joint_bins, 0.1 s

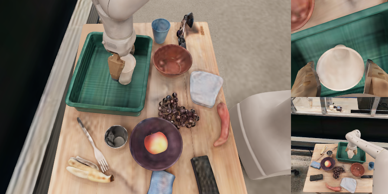R joints -12 59 51 55 -44 82 -120, 669 -190 96, 0 0 -100, 48 87 0, 99. Camera 628 215 623, -4 -46 -89, -100 9 0

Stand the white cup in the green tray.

128 125 128 128 130 131 127 190
